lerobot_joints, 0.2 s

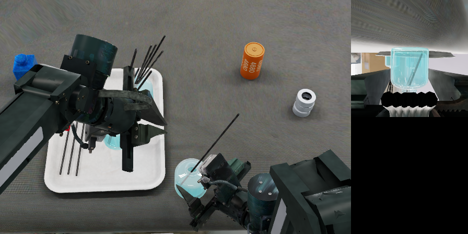R joints 16 132 40 77 -30 -11, 404 -39 44, 63 72 -27, -76 65 -2, 68. L joints -23 107 92 -45 29 -113, 405 18 229, 22 -63 -75, -97 -3 -26, 13. Camera -3 -9 879, 55 1 -83, 1 -100 0
{"right_j1.pos": 15.6, "right_j2.pos": 132.4, "right_j3.pos": 39.7, "right_j4.pos": 77.4, "right_j5.pos": -30.4, "right_j6.pos": -10.9, "right_grip.pos": 78, "left_j1.pos": -23.2, "left_j2.pos": 107.4, "left_j3.pos": 92.0, "left_j4.pos": -44.5, "left_j5.pos": 29.3, "left_j6.pos": -113.3, "left_grip.pos": 15}

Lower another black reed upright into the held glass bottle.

{"right_j1.pos": 15.7, "right_j2.pos": 132.2, "right_j3.pos": 39.7, "right_j4.pos": 76.0, "right_j5.pos": -30.1, "right_j6.pos": -10.9, "right_grip.pos": 63, "left_j1.pos": -20.0, "left_j2.pos": 109.8, "left_j3.pos": 94.3, "left_j4.pos": -53.6, "left_j5.pos": 21.1, "left_j6.pos": -84.7, "left_grip.pos": 15}
